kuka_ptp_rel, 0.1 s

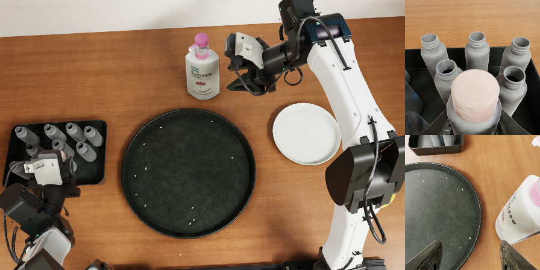R joints 9 119 117 -73 -47 -68, 420 -56 239, 8 76 -65, 100 -10 0, 47. L joints 40 76 13 31 35 21, 298 367 91, 91 0 -41, -1 -100 -3, 30. Camera 24 20 891, 37 0 -93, -5 -100 -2

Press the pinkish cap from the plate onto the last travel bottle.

R: GRIP(48.3)
L: PTP_REL {A1 0.06, A2 1.85, A3 0.20, A4 1.72, A5 0.13, A6 0.08}
L: GRIP(0.0)
